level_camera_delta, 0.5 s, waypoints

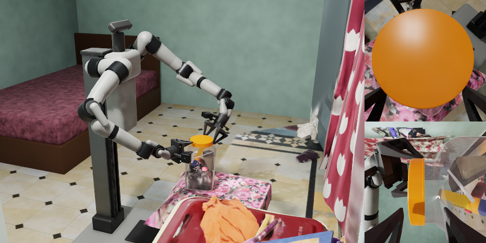R 39 726 1639, 81 2 59, -1 100 -3, 47. L 134 712 1712, -52 81 -25, -44 -1 90, 89. Camera 950, 0 34 94, 100 0 0

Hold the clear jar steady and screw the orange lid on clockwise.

R498500505501498500502 L499497498499501500485
